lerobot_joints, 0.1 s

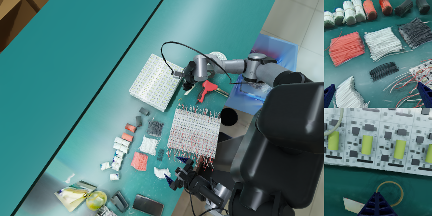R joints -34 -40 29 -88 -41 80 -70, 410 -255 32, 23 4 -97, 19 -98 1, 2. L joints 49 17 -11 -141 10 27 93, 256 225 132, 83 -10 -55, -13 -99 -1, 103. Camera 314 228 1143, 13 -24 -96, -87 -49 0
{"right_j1.pos": -33.5, "right_j2.pos": -39.6, "right_j3.pos": 28.9, "right_j4.pos": -87.5, "right_j5.pos": -41.3, "right_j6.pos": 80.0, "right_j7.pos": -69.8, "right_grip.pos": 1, "left_j1.pos": 48.5, "left_j2.pos": 16.7, "left_j3.pos": -11.1, "left_j4.pos": -141.4, "left_j5.pos": 9.7, "left_j6.pos": 27.4, "left_j7.pos": 92.7, "left_grip.pos": 100}

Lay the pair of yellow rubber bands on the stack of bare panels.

{"right_j1.pos": -35.4, "right_j2.pos": -42.9, "right_j3.pos": 26.0, "right_j4.pos": -95.2, "right_j5.pos": -44.7, "right_j6.pos": 87.3, "right_j7.pos": -67.1, "right_grip.pos": 0, "left_j1.pos": 48.5, "left_j2.pos": 16.7, "left_j3.pos": -11.1, "left_j4.pos": -141.4, "left_j5.pos": 9.7, "left_j6.pos": 27.4, "left_j7.pos": 92.7, "left_grip.pos": 100}
